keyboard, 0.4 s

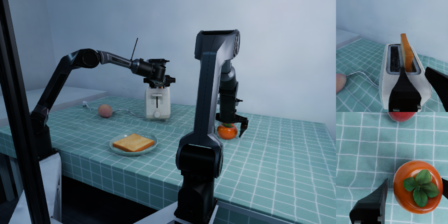R 243 338 837, 17 92 37, 92 0 -40, 100. L -39 176 1070, -1 33 94, 100 -1 1, 44. Camera 371, 0 29 96, 100 0 0

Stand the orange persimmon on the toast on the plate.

R> a1 x18
